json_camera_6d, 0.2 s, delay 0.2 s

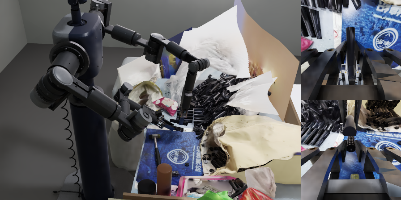R 113 145 1922, 82 46 35, 4 56 -83, 21. L 164 113 1905, -14 82 55, 3 56 -83, 19. Camera 1273, 0 -83 -56
{"right": {"position": [0.113, 0.145, 1.922], "rotation": [0.573, -0.691, -0.441, 0.039, 0.561, -0.827], "gripper": 0.021}, "left": {"position": [0.164, 0.113, 1.905], "rotation": [0.990, 0.101, 0.100, 0.026, 0.560, -0.828], "gripper": 0.019}}

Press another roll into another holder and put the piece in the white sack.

{"right": {"position": [0.113, 0.139, 1.923], "rotation": [0.575, -0.690, -0.440, 0.041, 0.561, -0.827], "gripper": 0.017}, "left": {"position": [0.167, 0.112, 1.907], "rotation": [0.992, 0.086, 0.092, 0.027, 0.565, -0.825], "gripper": 0.015}}
